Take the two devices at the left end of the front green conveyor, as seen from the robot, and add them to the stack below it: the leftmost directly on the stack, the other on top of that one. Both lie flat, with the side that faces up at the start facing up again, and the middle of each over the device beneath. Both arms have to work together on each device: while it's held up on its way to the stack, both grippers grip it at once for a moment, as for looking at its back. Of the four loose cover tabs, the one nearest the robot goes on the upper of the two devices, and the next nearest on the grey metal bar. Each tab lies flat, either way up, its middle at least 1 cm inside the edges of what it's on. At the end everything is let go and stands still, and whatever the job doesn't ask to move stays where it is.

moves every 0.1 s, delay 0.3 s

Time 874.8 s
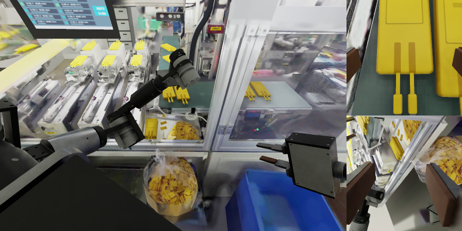C542 R564610331445551566531586459041e628500244 L496617432490581558598500518073e445614372 E532542

R467529527501500511500e517566527
R472524525501501510500
R477520519501501508500
R482516514501500506500e507543509
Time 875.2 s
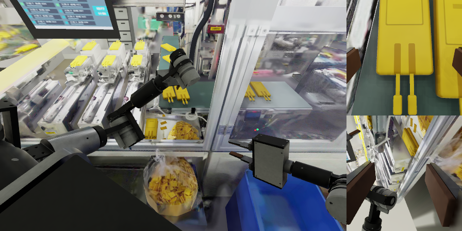C542 R548623345437538568514592462041e631525260 L496617432490581558598500518073e445614372 E532542

R488510509501500504500e509533504
R494506506500500503500
R497503503
hold
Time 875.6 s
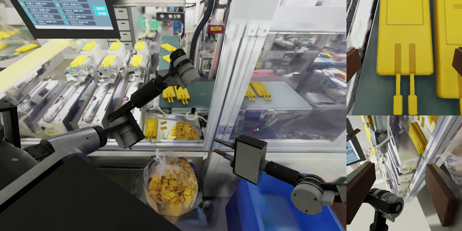C542 R540630352434530569505593464041e634542265 L496617432490581558598500518073e445614372 E532542

hold
hold
L500500499499500501500
L501501498497500501500
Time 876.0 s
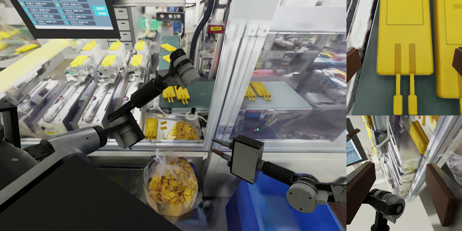C542 R539631353433529568504593464041e635546265 L496617432490581558598500518073e445613372 E532542

L503502494493501501500
L503503491489500502500
L504504488485500503500
L505505485482500503500
L506505484480500503500
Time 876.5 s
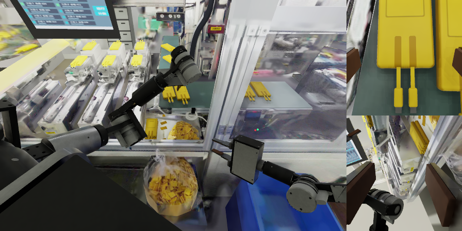C542 R539631353433529568504593464041e635546265 L496618429488586549598504518073e448610372 E532542

L506505484479500503500
L505504486483500502500
L504503489487500502500
L502506493491500502500
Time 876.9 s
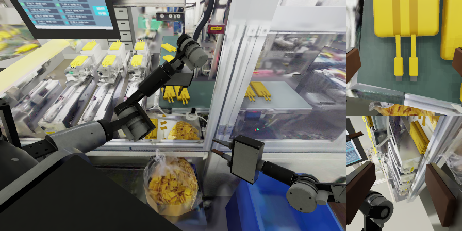C542 R539631353433529568504593464041e635546265 L498621422483596521598514515073e455603372 E532542

L501509496495500501500
L500510500
L500510505e493501504
L504505507e497494504
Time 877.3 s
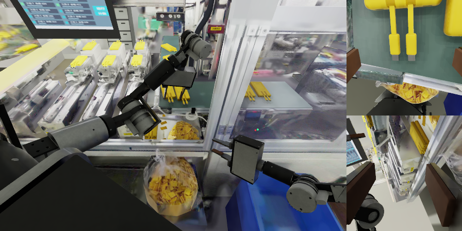C542 R539631353433529568504593464041e635546265 L499624419481598507597518514073e459598373 E532542

L507501508
L510499508
L510499509
L508499507
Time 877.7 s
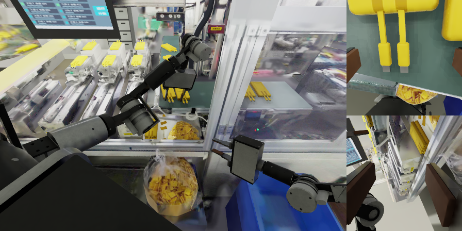C542 R539631353433529568504593464041e635546265 L501627422481598506597518514073e459596373 E532542

L506499505
L504495502
L501491498
L499491498502501500500
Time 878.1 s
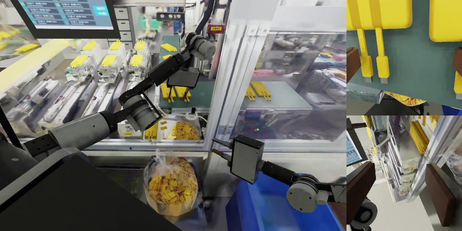C542 R539631353433529568504593464041e635546265 L505627425481598506597518514073e461592374 E532542

L498491500504500500500
L494494504508500499500e487510505
L492497507512501498500e480519505
L488500510516500498500
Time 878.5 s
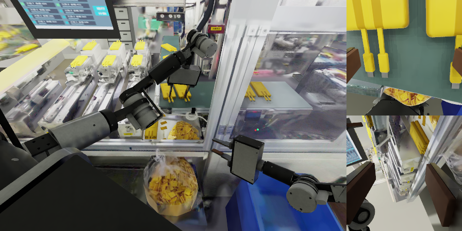C542 R539631353433529568504593464041e635546265 L505623425481598509597518514073e460592374 E532542

L485500512519500497500
L485500512519501497500
L486499512518500498500
L488499509515500498500
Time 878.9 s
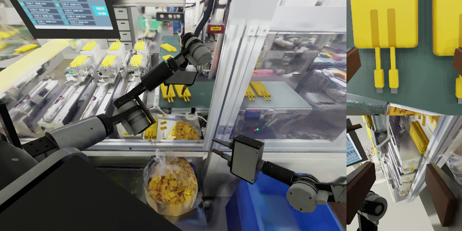C542 R539631353433529568504593464041e635546265 L500621430486593534598509516073e452601375 E532542

L490500507512500498500
L494501504507500499500
L496500502504500500500
L498500501
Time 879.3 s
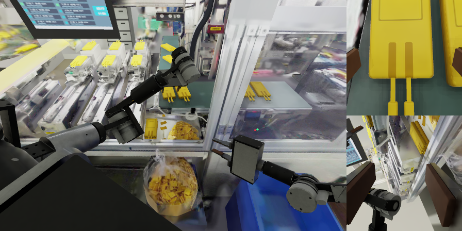C542 R539631353433529568504593464041e635546265 L495621434489583555598501518073e442611375 E532542

hold
hold
hold
L499503500
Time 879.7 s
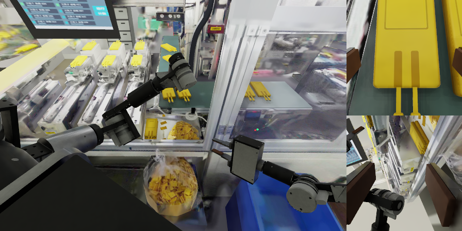C542 R539631353433529568504593464041e635546265 L495621435490581558598500518073e439614374 E532542

L499506500
L500508499
L500509499
L500510500
L500510500
L499508500
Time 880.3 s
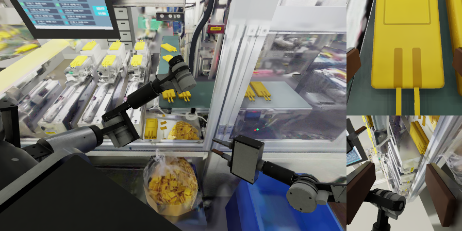C542 R539631353433529568504593464041e635546265 L494624435489581558598500518073e439615374 E532542

L499506500
L500503500499500500482
L500501500499500500482
L500500500500500500489
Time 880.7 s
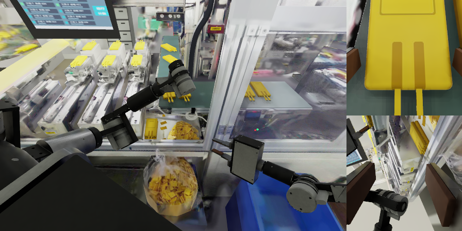C542 R539631353433529568504593464041e635546265 L494628435490581558598500518073e438617373 E532542

L500500500500500501489
L500500500500500501489
hold
hold
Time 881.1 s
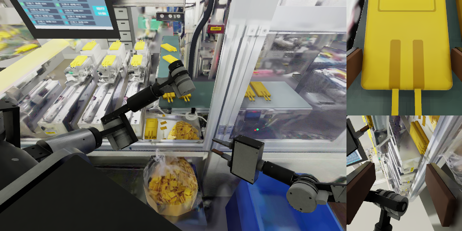C542 R539631353433529568504593464041e635546265 L494628435489581558598500518068e438617373 E532542

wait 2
L500496500
L500492500
L500484498
L500477496
L502473489
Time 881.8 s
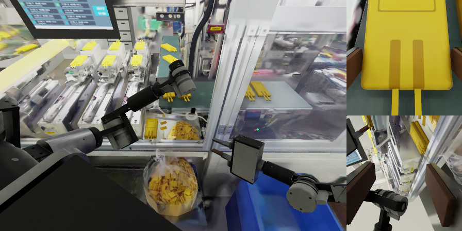C542 R539631353433529568504593464041e635546265 L494627435489581558598501518068e439616373 E532542

Re506506498 L502471483
Re507507498 L504480477499503498490
L506490472497506497490
L507497463496508498490
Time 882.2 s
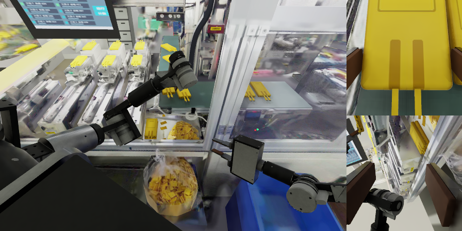C542 R539631353433530568504593464041e635547265 L494616430488581557598502518068e442613374 E532542

L509500455495509497490
L510501449494511496490
L510501446494512496490e511510487
L511501445494512497490e513509485
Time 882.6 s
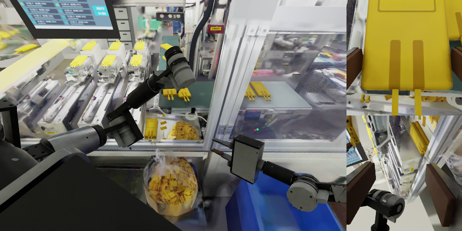C542 R539631353433529568504593464041e636548265 L497613414498585553600498506068e446614371 E532542

Re505505498 L511501445494511497490
R497501503e503508500 L510502446494511496490
R495502506 L509502451494510496490
R488504511 L508511458494507498490
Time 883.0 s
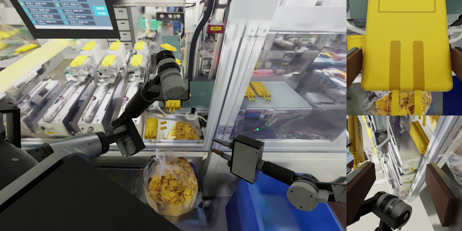C542 R539631353433529568504593464041e636549265 L501614389511589544599493488068e451620363 E532542

R482507517 L506519464494504499490e502514484
R476510522 L503527470493501500490e493516488
R472511526 L502533476494499502490
R474509522e483529508 L501528482495499502490
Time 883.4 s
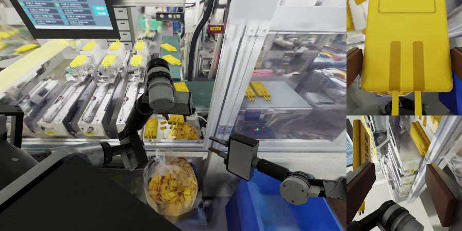C542 R535633358433529569504593464041e633553267 L504619370519592533597488478068e456626354 E532542

R479508518e488528505 L501522485496499501490
R487505513 L501515490497499500490
R491503507 L500509495e492502503
R496501503 L500504498e494499507
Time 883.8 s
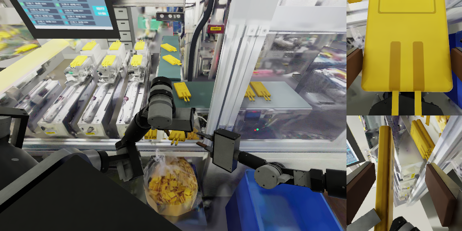C542 R524637368433529568504593464041e625562271 L505631361516595526597489480068e453632349 E532542

hold
hold
hold
R498502503
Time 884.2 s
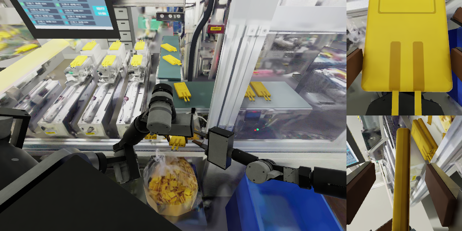C542 R522638370433529568504593464041e622565272 L505633360516595525597488480068e451634349 E532542

R495503505
R489505510
R484507516
R483507517e485528501
R483508516500501501500e485530500
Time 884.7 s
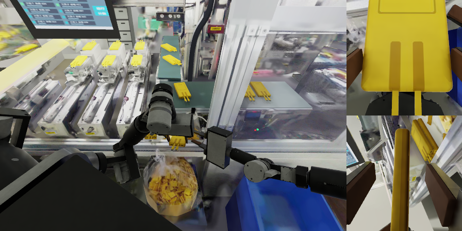C542 R520639373433529568504593464041e620569272 L505633360517595525597488480068e451634349 E532542

R487505511
R491503506
R497501503500500500468
R500500501500500500468
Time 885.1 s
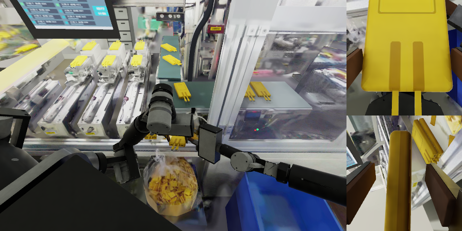C542 R513642379434529569503593464041e614578273 L505633360517595525597488480068e451634349 E532542

R500500500500500500489
R500500500500500500493
R500500500500500500493
R500500500500500500493
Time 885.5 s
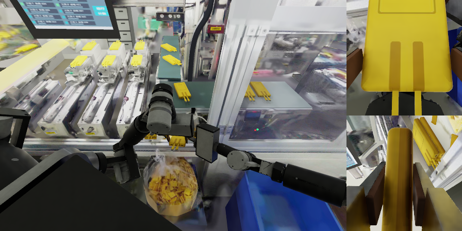C542 R512642380434529569503593464017e612580273 L505633360516595525597488480068e451634349 E532542

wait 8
R500500500500500500524
R500500500500500500524
R500500500500500500509
hold
hold
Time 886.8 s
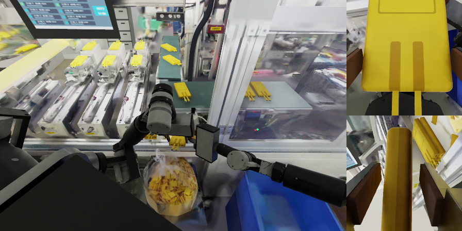C542 R512642380434529569503593464040e612580273 L505633360517595525597488480068e451634349 E532542

hold
R503499497
R506498495
R512495489
R516493483
R524490477 Le497496507
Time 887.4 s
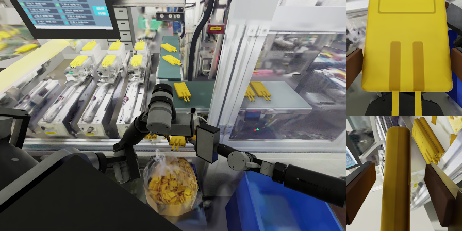C542 R513642379434529569503593464040e615577273 L505633360517595525597488480068e451634349 E532542

R529488472e537477490 Le497496508
R531487472e538479487 L497501503
R531486470 L495503504500499501490
R526489476 L490508509502497502490
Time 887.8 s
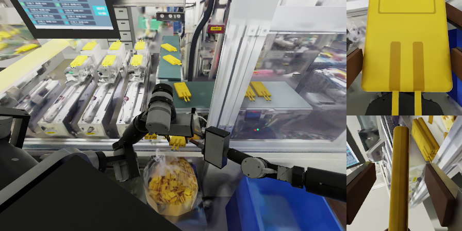C542 R523638369433529569504593464040e625569270 L505633360517595525597488480068e450634350 E532542

R520492482 L485512513503495502490
R513495488 L478517518503493502490
R508496493 L474520523504492503490
R504498497 L468524527505490504490
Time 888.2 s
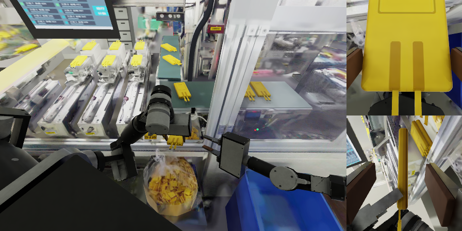C542 R533633358434529569503593464040e637562266 L501636364513595528598491484068e444635352 E532542

L464528531506489504490
L465528531506489504490
L466527530505489504490
L472523528505493503490
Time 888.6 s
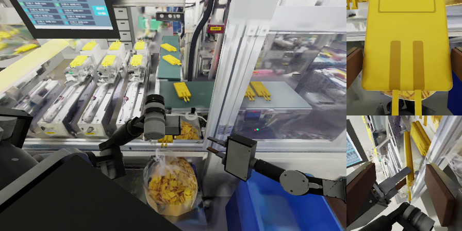C542 R536632356434529569503593464040e640560264 L487647376504593537600496498068e430640354 E532542

L479520526506497502490
L483518526507501502490
L485518528507503501490
L486516527507503501490
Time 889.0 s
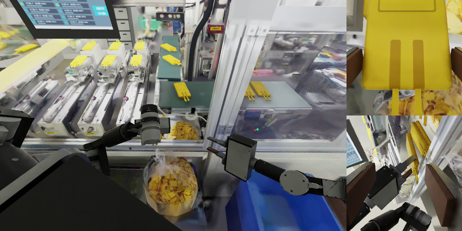C542 R536632356434529569503593464040e640560264 L476657389496589546600500509068e413642356 E532542

L487516526507503501490
L491513519504502500490e478500497
L492510513503502501490e485502495
L496508509
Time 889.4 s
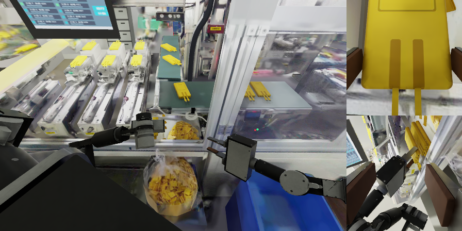C542 R536632356434529569503593464040e640560264 L471663402498583556600500503068e400642357 E532542

L498507505
L499507504
L499507504
L499507503
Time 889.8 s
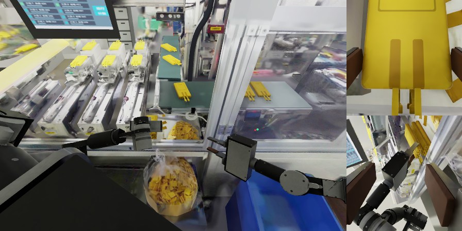C542 R536632356434529569503593464040e640560264 L469666406498581559600501501068e394642355 E532542

L500506503
L500504502499499499514
L500502500499499499507e500501498
hold
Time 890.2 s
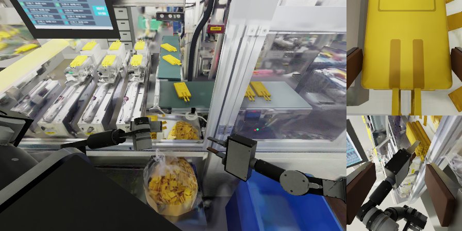C542 R536632356434529569503593464040e640560264 L469669408498581559600501501068e393642355 E532542

L500501498
hold
hold
hold
